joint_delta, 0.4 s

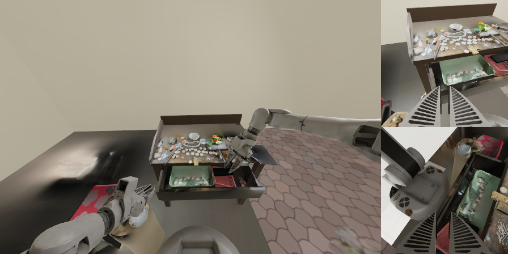R joints 25 -61 -92 -87 22 10 78, 443 -180 114, -25 43 -87, 87 50 0, 26. L joints 107 11 -20 -167 -13 62 -16, 335 231 123, 72 -19 -67, -25 -97 0, 16. Base. Camera 50 32 661, 84 0 -55, -1 -100 -2

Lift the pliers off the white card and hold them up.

R500500500500500500500499 B520501500
